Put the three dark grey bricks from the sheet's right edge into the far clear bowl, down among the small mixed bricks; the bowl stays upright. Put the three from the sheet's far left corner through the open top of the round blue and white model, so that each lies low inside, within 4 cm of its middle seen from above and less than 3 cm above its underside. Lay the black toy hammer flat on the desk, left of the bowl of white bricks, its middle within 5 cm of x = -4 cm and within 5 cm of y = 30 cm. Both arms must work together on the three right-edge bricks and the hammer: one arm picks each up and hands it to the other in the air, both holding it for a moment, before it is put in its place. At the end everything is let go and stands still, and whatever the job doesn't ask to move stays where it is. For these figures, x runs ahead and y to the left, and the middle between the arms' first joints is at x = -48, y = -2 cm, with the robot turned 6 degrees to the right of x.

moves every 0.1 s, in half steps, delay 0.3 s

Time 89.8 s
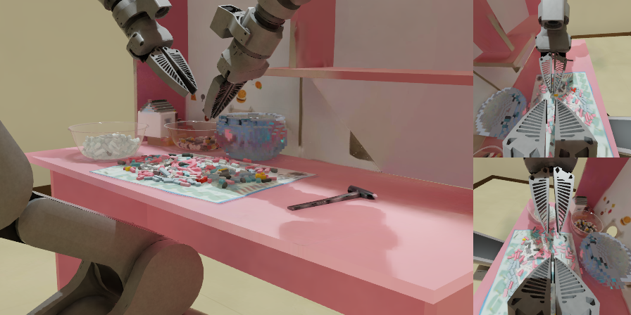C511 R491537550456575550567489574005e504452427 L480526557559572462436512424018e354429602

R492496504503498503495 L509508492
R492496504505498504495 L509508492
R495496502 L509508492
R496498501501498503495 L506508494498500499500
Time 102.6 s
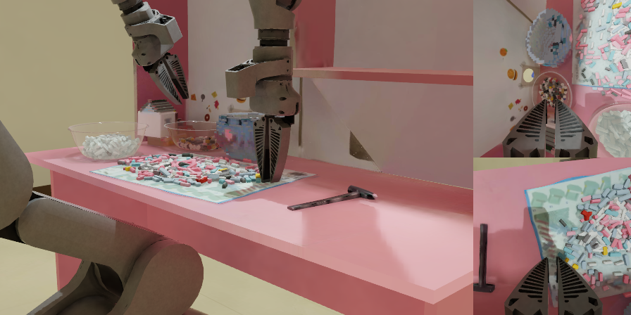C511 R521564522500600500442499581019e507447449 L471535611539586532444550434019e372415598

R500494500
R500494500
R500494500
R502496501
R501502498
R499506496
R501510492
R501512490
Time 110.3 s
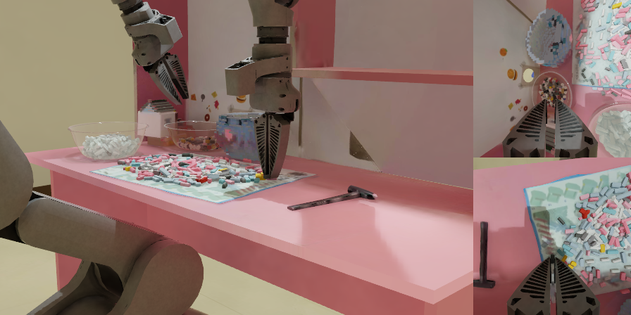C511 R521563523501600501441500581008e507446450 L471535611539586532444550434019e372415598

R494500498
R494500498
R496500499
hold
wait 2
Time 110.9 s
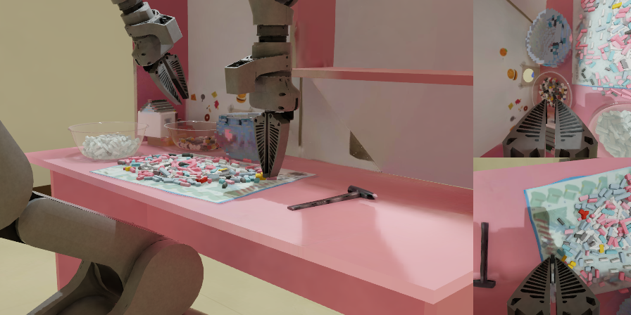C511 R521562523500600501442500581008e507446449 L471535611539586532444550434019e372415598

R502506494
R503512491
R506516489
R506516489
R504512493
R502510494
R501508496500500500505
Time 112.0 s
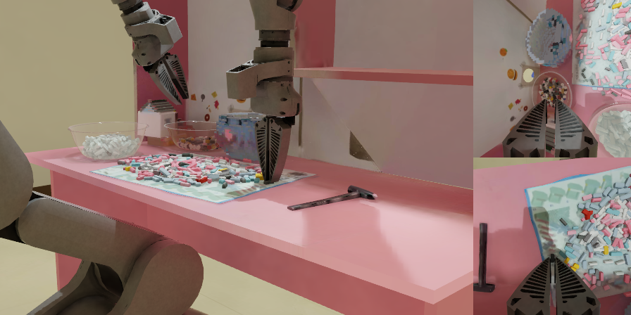C511 R521564522500600501442499581010e507447449 L471535611539586532444550434019e372415598

R505504504
R505502504
hold
R501502503500500500495
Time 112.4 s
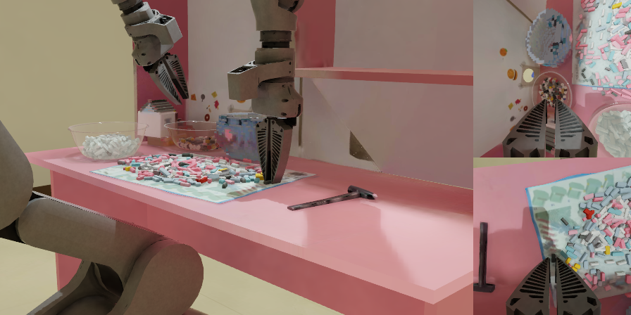C511 R522565521500600501441499581012e507447449 L471535611539586532444550434019e372415598

R499502502500500500495
hold
hold
hold
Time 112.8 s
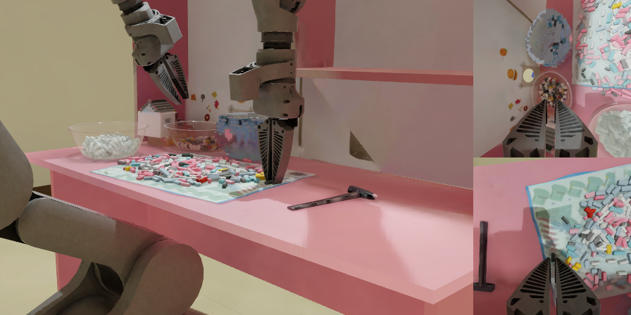C511 R522565521500600500442500581008e507447450 L471535611539586532444550434019e372415598

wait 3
R499494502
R499488502
R501482503
R503476503
R503480503
R501488504
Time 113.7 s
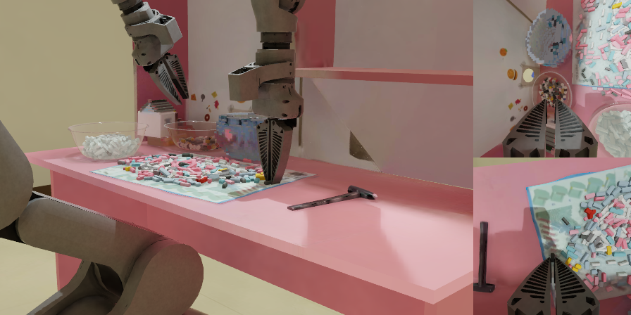C511 R522565521500600500441500581006e507447450 L471535611539586532444550434019e372415598

R501492504
R501492504
R501492504
R501492503
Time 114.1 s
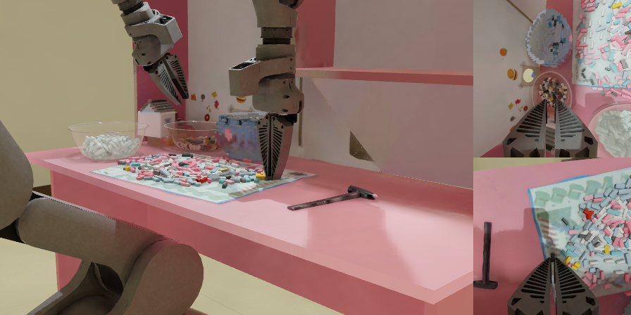C511 R522563521500600500441500581006e507446449 L471535611539586532444550434019e372415598

R501494503
R501498503
hold
hold
hold
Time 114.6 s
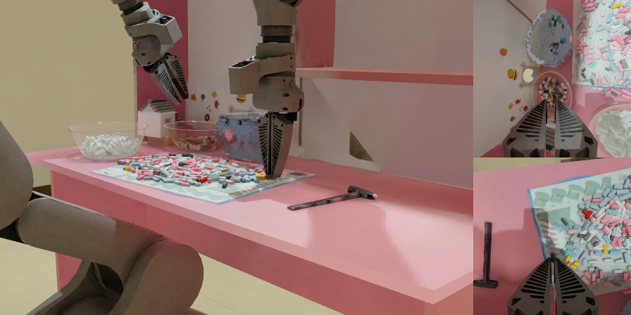C511 R522563521500600500441500581006e507446449 L471535611539586532444550434019e372415598

R502492501 L501498492
R500486500 L503496486496500499500
R500470500 L503496472489502496500
R500458500 L505494461483504494500
R497454503501504503500 L509488461483506494500
R491456508502510507500 L509488463486504493500
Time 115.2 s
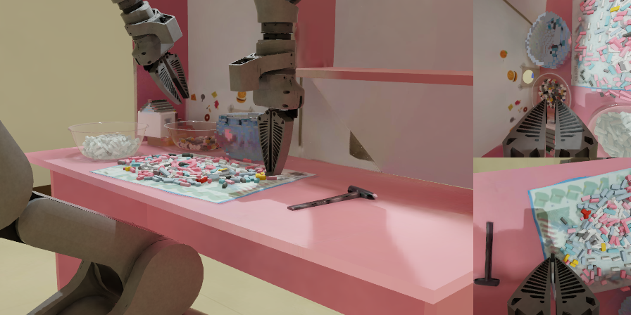C511 R522561522500600500442500581006e507445449 L472535608540587530444549433019e372415598

R484466516502518511500 L509488463486504493500
R480474521503524516500 L508488458483504494500
R479480524502528518500 L509486461483504494500
R477484524502530518500 L511486462484504492500
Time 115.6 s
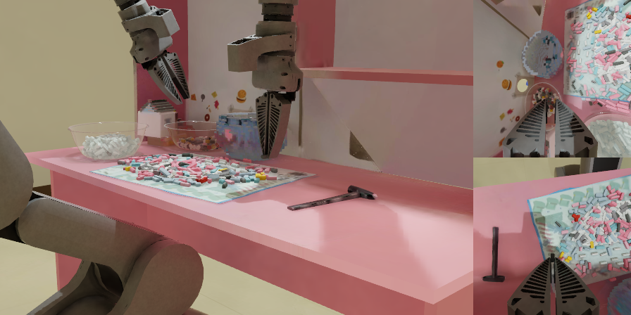C511 R520552523495600501446497584006e507442448 L473534600544588519443543430019e367415599

R473488523502530518500 L509486461484506492500
R474490521502530520500 L510488459484506492500
R476490521502530520500 L507490460484504492500
R474490521502530520500 L505492460483504494500
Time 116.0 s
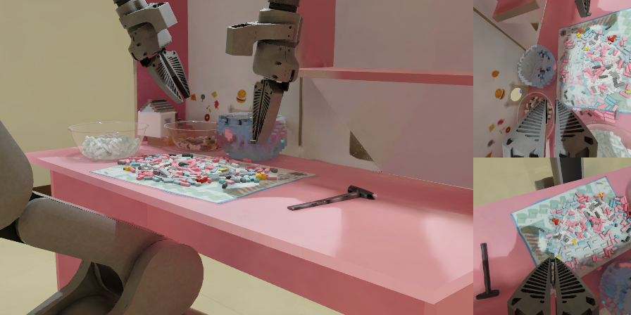C511 R515547528483598506464488593006e507442449 L474532591548588507442537427019e362416599

R472490520502530520500 L506492458483504494500
R472492520502530520500 L509490456483504494500
R470496519502530520500 L506492458483504494500
R469498521503530522500e500498487 L506492458483504494500
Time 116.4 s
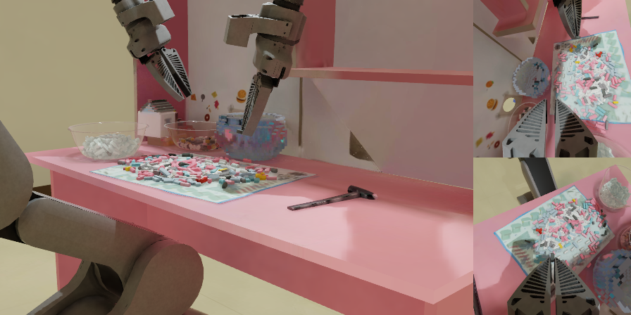C511 R509543534471595513486483598006e507443448 L475530583552586495441531425019e358417600

R469500523503530522500e500498487 L506492458483504494500
R475498523502528518500 L506492458483504494500
R471498524502530518500 L506492458483504494500
R470500519502530520500 L505492460483504494500e488526504
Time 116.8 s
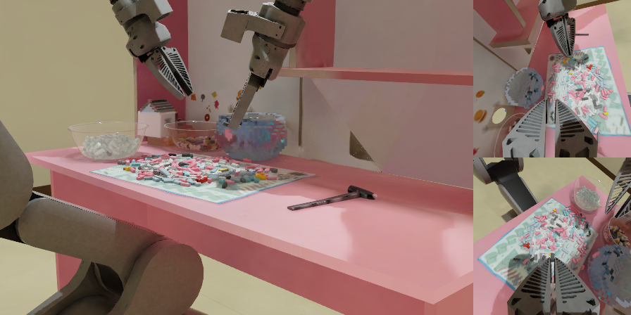C511 R502541539461589522510480597006e507443445 L477528575555582484440525424019e356420600

R472500520501530522500 L505492460483504494500e490528505
R472502520501530522500 L502500458482504496500
R471502516499530521500 L505496460482504496500
R473500510500528519500 L506494464483504494500
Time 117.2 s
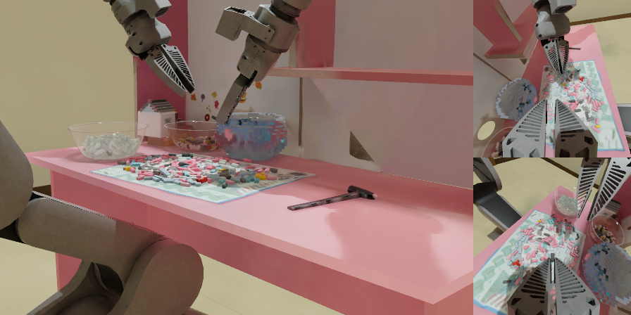C511 R496539545454582534532480593006e507444441 L478526566557577473438519424019e354423601

R485502501500518513500 L503496478489502496500
R490500499499514508500 L507504486494500498500
R491498501499514508500 L511508487496500499500
R492496499499514508500e495512477 L512508485
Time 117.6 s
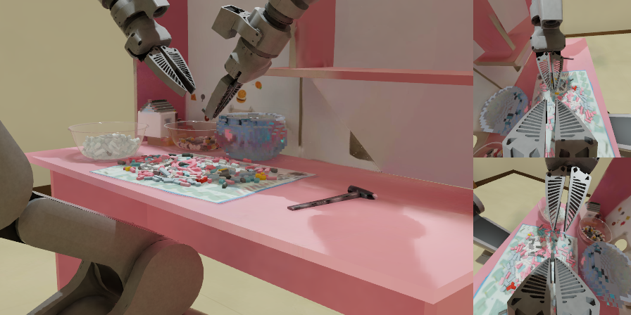C511 R491537550451575544551484584006e506445436 L479525558559572463436513424019e353426602

R496498499499512508500e496514480 L510506489496502499500
R494502498500508506500 L507504492
R494506498499506504500 L506506494
R496502501499506504500 L508506496
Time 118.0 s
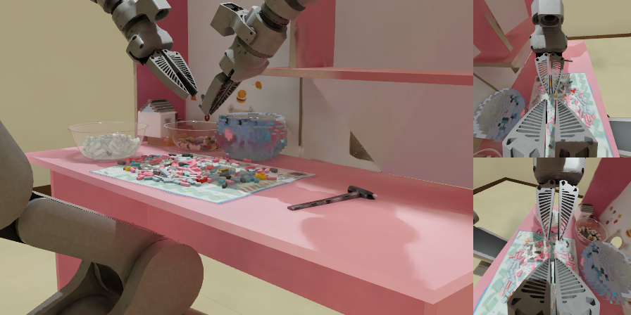C511 R489535551451572548559487580006e506446433 L481527556559571461436512424019e355427602

R496502499501506504500 L510506497
R498500499501506504500 L508506496
R498504499 L505504498
R499506497
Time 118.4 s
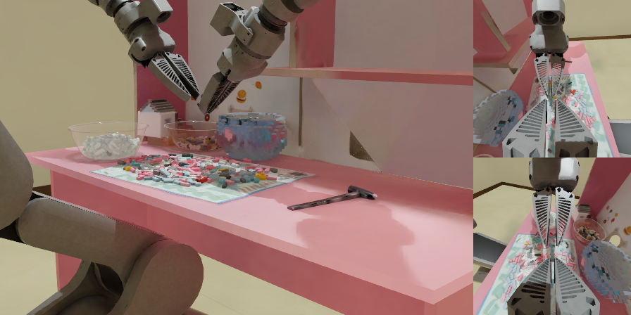C511 R488535551451571551563489577006e505447431 L482528555559570460436511424019e357428602

R499508496
R498508495
R497506497
R499508497
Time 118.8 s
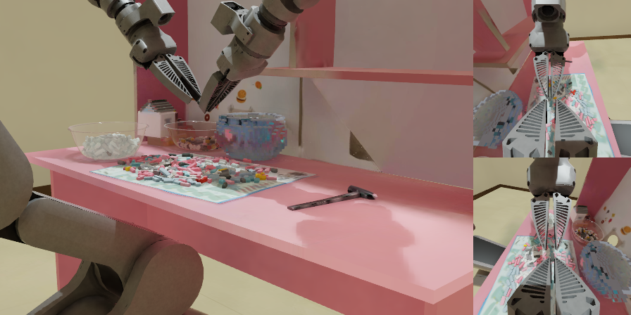C511 R488534552451570552564489576006e505447430 L482529554559570460436511424019e358429602

R499506496
R499504497
R501504498
R501504498
hold
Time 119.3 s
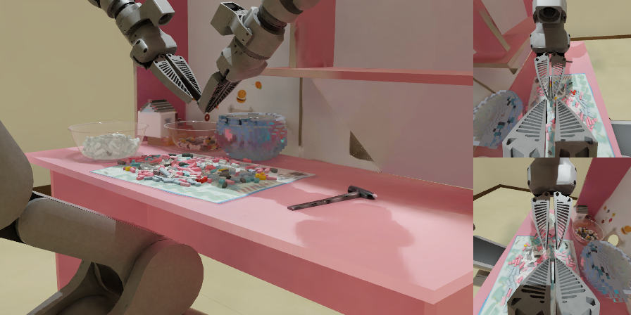C511 R488534551451570552565489576006e505447430 L483529554559570460436511424019e358429602

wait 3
L505506498
L510510495
L511512493501500503500
L506508496
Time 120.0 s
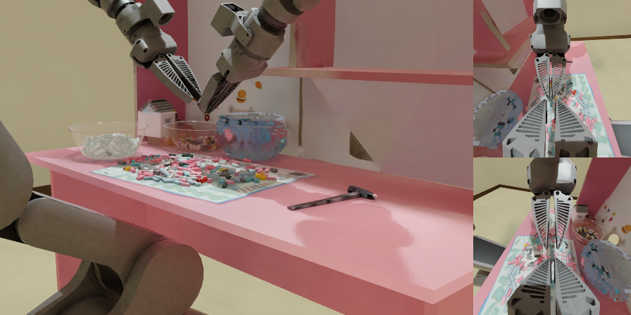C511 R488535551451570552565489576006e505447430 L483529554559570460436511424019e358429602

L503508497
L503510499
L503512497
L501510498
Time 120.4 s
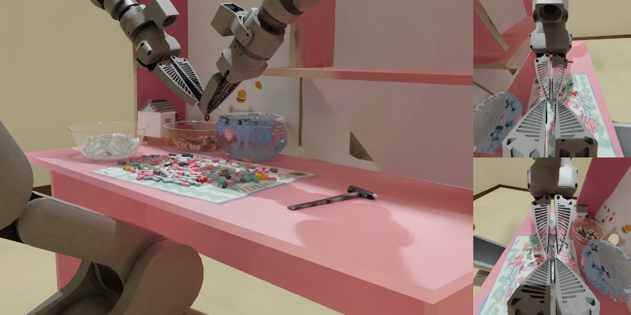C511 R488535551451570552565490576006e505447430 L485530553559570460436511424019e361429602

L501506498
L502506501
L502504501500500500495
L500502500500500500495
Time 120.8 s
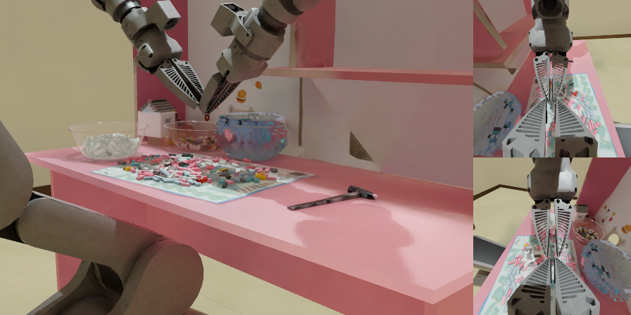C511 R488535551451570552565489576006e505447430 L486531552559571460436511424019e362430602

L500500500500500500494
L500500500500500500495
L500502500500500500495
hold
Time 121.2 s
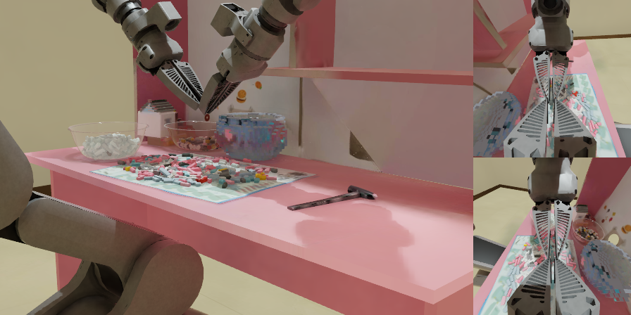C511 R488535551451570552565489576006e505447430 L486532552559571460436511424013e363430602

L499500502
hold
hold
hold
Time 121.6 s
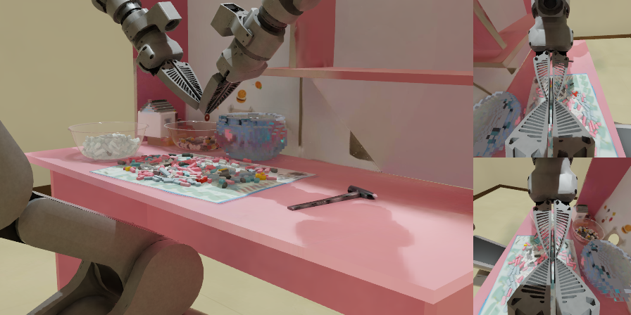C511 R488535551451570552565490576006e505447430 L486532552559571460436511424006e363430602

hold
hold
hold
hold
R500500500500500500514
R500500500500500500514
R500500500500500500509
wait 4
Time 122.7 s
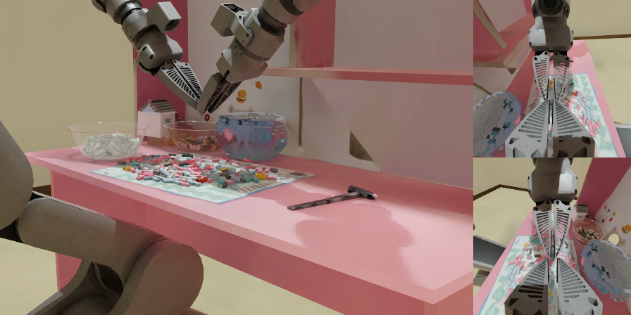C511 R488535551451570552565490576018e505447430 L486532552559571460436511424006e363430602

R506490494 L496496501
R513480486 L492492504
R517476487499498496500 L487486508504500501500
R513480492498496493500 L481482512509498503500
R517486487495492490527 L474482533519494506500
R522486480494488487527 L471484553525492508500
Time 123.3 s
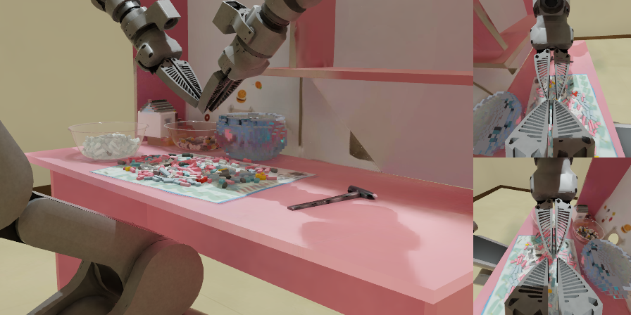C511 R489533549450570551564490576018e505447429 L485531553559571460436511424006e361429602

R527490477494488485516 L475494567526492509500
R529494476494488485500 L477504573525492508500
R520496484497492490500 L485506550517494506500
R520496486497492490500 L485506550517494506500
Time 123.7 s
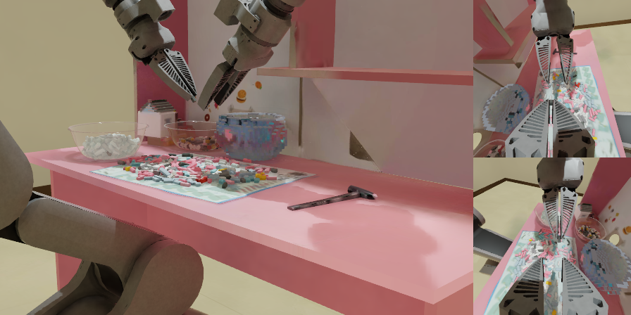C511 R492531546452575546559489580043e505444429 L480528561557578472438518424006e358424601

R522500478495490490500 L481510561523494508500e502500501
R518496485497492490500 L486506546517496506500e502504501
R518496485497492490500 L483514545516496508500
R522498480494488487500 L479516561520494509500
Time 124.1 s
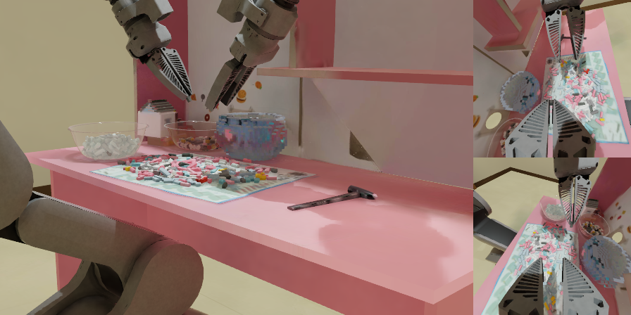C511 R495531542454579540552488584044e505442430 L477529573554583486441527424006e357421601

R518498485495492490500 L486508546517496506500
R518496485497492490500 L486506548517496506500
R523498476496490488500 L481510561523494508500
R520496484497492490500 L486508546517494506500
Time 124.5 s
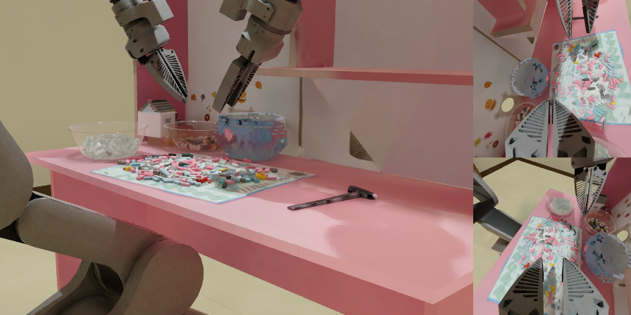C511 R499531538457584534546488588044e505440431 L474530583551586499442533426006e358420601

R520496486497492490500 L486506546517496506500
R522498478495488490500 L482510559522494510500
R518496485496492492500 L488506549517494506500
R520496486495492490500 L488508549517496506500e517504500
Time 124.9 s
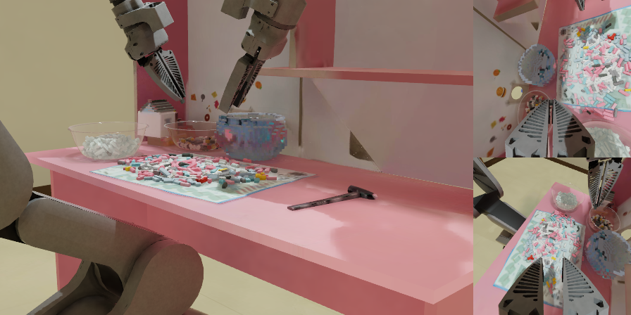C511 R502531534460587529540488591044e505439431 L472532594547587511443540428006e360419600

R525498477494488487500 L481514561520494509500
R518496485497492490500 L483514545516496508500
R518496483497492490500 L497530535511498506500
R523498476494488487500e498470506 L507546541508498503500
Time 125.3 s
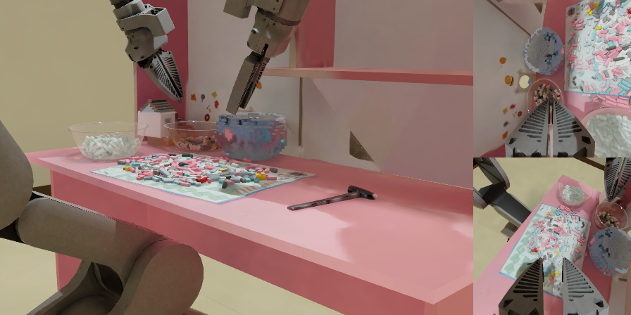C511 R505531530464590524533489594044e506437432 L469533605543587525444547432006e364419600

R526498475494486485500e497466508 L517562537
R530488485497486484500 L523568527e542528500
R522490491499492489500 L516554514e535518497
R518494485496492492500 L521544513
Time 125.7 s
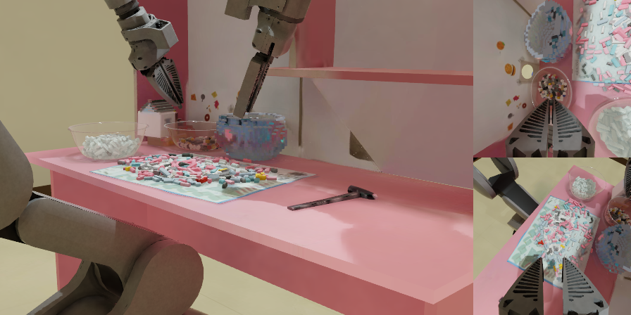C511 R508533525468593517526491596044e505435433 L469538614540586533444551434006e369421600

R517496482494492492500e498476506 L522544516
R518496483497492490500e498470506 L515548512
R515492499501494492500 L508532503
R516490495499492491500 L506526500
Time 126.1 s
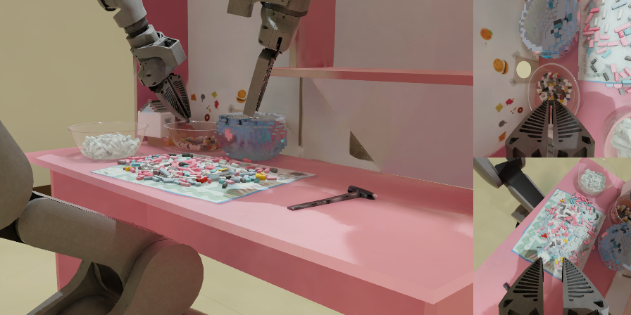C511 R512532521474596512519493598044e505431433 L474548619540586533445551434006e374425600

R517496487497492490500 L508526503
R516496484496492492500 L506528502
R511496491498494495500e497474508 L503520499
R511496491498494495500e495470509 L501514496
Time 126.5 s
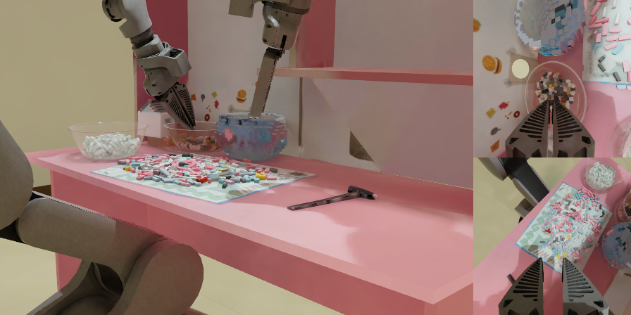C511 R515532519478597509514494599044e505428434 L476553622540586533445551434006e377428600

R513490500500494494500 L501512496
R511490499500496494500 L502510494
R512496496500496494500 L500510494
R512496496500496494500 L499510496
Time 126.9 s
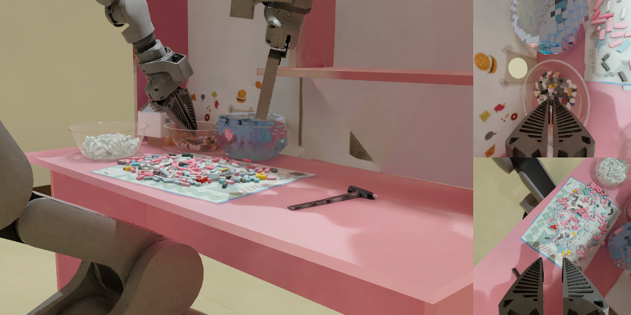C511 R516532516481598506510496599044e504425435 L477556623540586533445551434006e379429599

R511496493499496496500e496474507 L501510496
R508496496e494470511 L501508496
R506488506 L500508494
R504490508 L500506494
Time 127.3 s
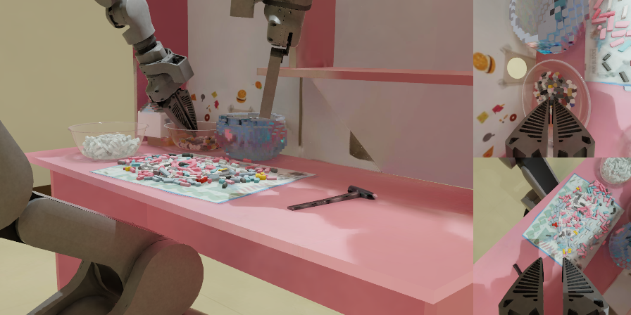C511 R518533514484599504507497600044e504423435 L477556623540586533445551434006e379430599

R502494505 L499506496
R502496505 L499504496
R501496504 L499504496
R501496503 L499504496
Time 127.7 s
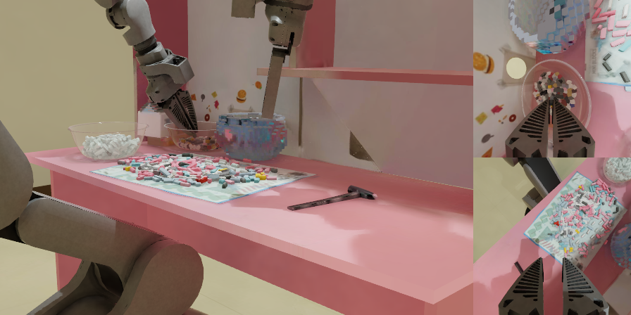C511 R518532514485599504506497600044e504420436 L477557623540586533444551434006e380430599

L499504496
hold
hold
hold
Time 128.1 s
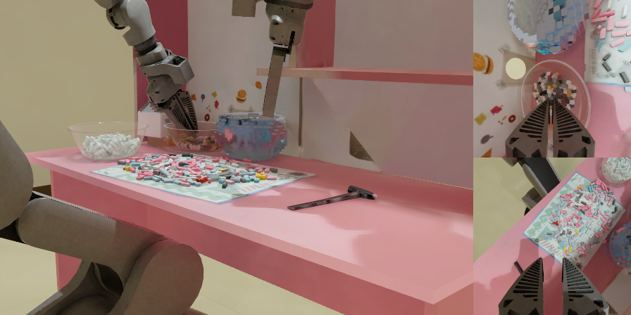C511 R519532514485599504506496600044e503420436 L477557622540586533444551434006e380430599

R510500489496494492500 L500500500500500500513
R519500477494490487500 L500500500500500500513
R524502472493486485500 L495490496500500500509
R526502473492486487500 L490480492
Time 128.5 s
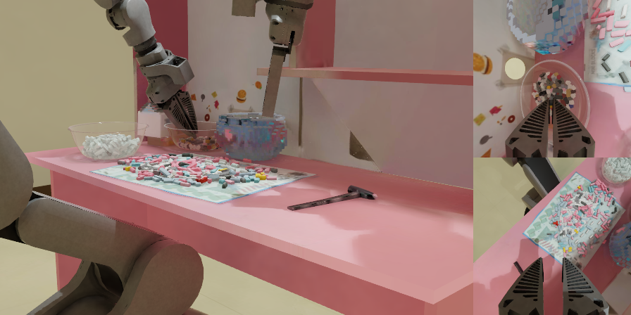C511 R519532514485599504505497600044e503419436 L477557622540586532444551434008e380430599

R516510472496486488500 L480454489
R509516467497486490500 L475436485
R504514476500490494500e494492485 L482440492
R505514480500490494500 L484438490
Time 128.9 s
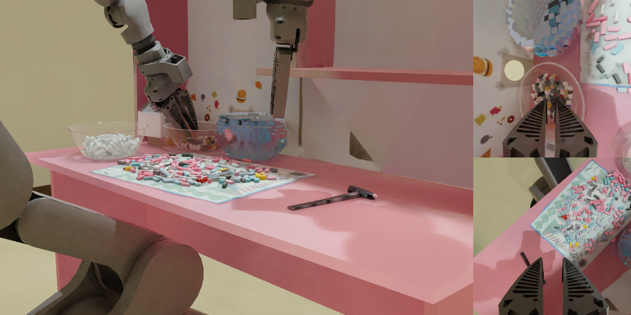C511 R523532509494600499497501600044e503417435 L476556620539586531443550434018e378429600

R503516478499486491500 L481432483
R500516477501486492500 L481428483502498501500
R502520471501486492500e498520463 L486450478495490502500
R503524465501484492500e496530456 L492470468488482504500
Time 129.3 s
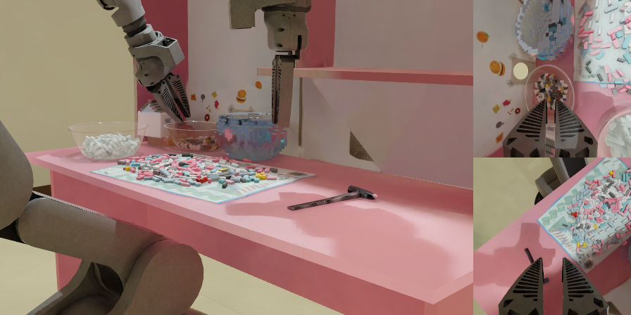C511 R524536503499600498489502599044e502416432 L471545615539586531443550434018e373423600

R499528466501484492500 L500502464482476509500
R497530465501484490500 L501526460479474512500
R499526466501484490500 L504536459477472511500
R501524466501484490500e488548447 L504538457477472511500e562500479
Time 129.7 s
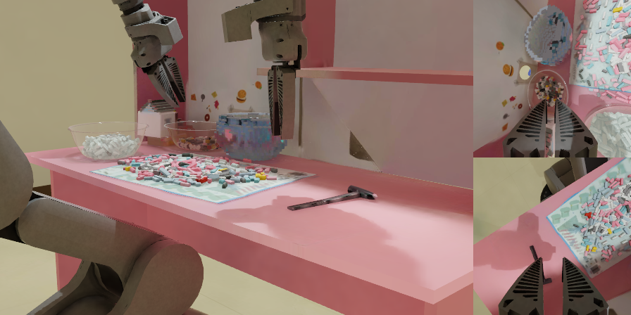C511 R524540497505600497478504597044e501419425 L470537609535589529449544426018e373419599

R505526468501482490500e487560445 L502538456477472511500e563492475
R496532469501484492500 L522518461480472508500
R500536468499484491500 L519520462478472507500
R512534472501482492500e483546463 L509530456478472509500
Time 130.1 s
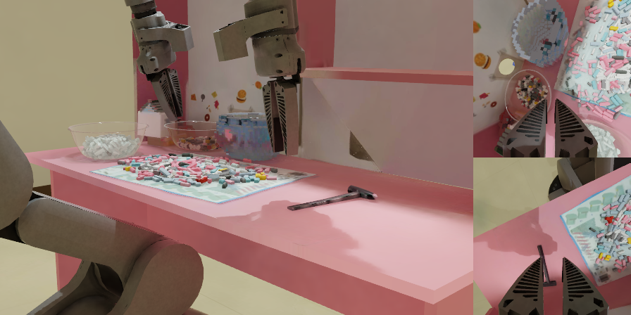C511 R525545489513599499467506594044e499424417 L469545599522596518462526411018e383422597

R517528482503486492500e484548467 L505538468484478509500e546504476
R506526483501490496500 L506538481490488505500e540498476
R506520487499492496500 L516524491494494500500
R504518489499492496500 L515516493496494501500
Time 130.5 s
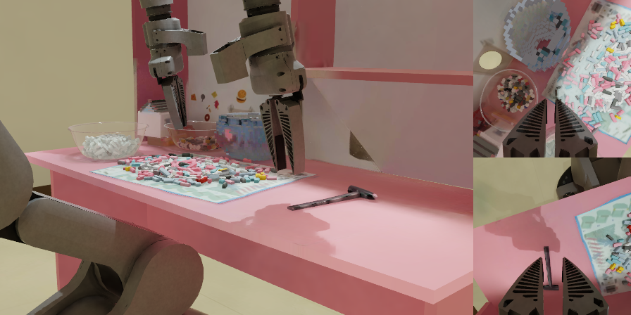C511 R526552483519598500456508590044e496432409 L471550591514599507479510403018e393424593

R503512492499494497500e493522489 L504514493
R502508494e494522492 L501514496
R504508495501498498500 L500514500e510490491
R504508493 L502514501e512488489
